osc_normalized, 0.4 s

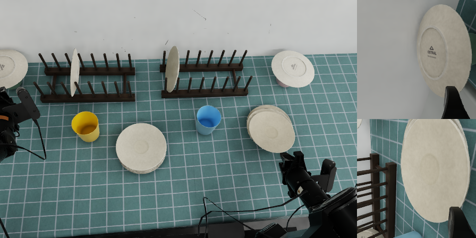R 230 -409 91, 78 1 -63, -62 -8 -78, 27. L 443 386 137, 85 25 -46, -43 -19 -88, 32. Camera -1 -6 910, 42 -11 -90, -7 -99 9

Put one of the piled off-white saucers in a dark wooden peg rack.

[-0.051, -0.032, -0.019, 0.055, -0.022, -0.052, 0.45, -0.007, 0.032, -0.005, 0.072, -0.010, -0.013, 0.34]
